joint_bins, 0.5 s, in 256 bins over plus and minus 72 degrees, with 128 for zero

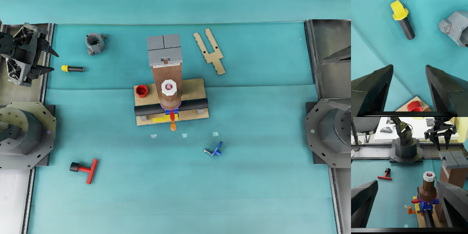R joints -6 -66 43 9 31 -8, 1 -235 404, 1 99 -14, 100 -1 0, 60. L joints 69 -39 58 -12 48 -81, 189 357 119, 28 -27 -92, 85 -38 37, 33. Camera -158 -3 784, 26 2 -96, 0 -100 -2

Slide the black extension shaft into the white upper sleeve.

128 129 128 127 128 129 229 138 168 117 126 128 109 126
